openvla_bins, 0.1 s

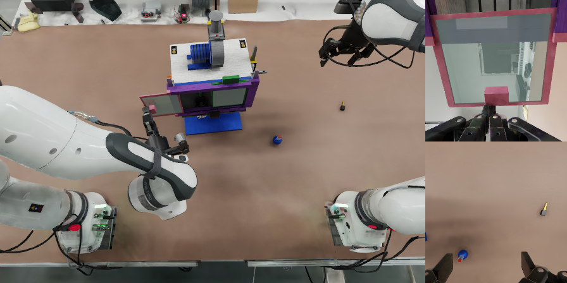R 413 -257 737, 0 35 94, 100 -1 0, 86. L -224 -101 740, -35 -88 32, 0 34 94, 0. Camera 935, -1 -35 -94

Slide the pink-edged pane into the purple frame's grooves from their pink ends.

128 128 128 128 128 128 255 136 127 128 128 128 128 0
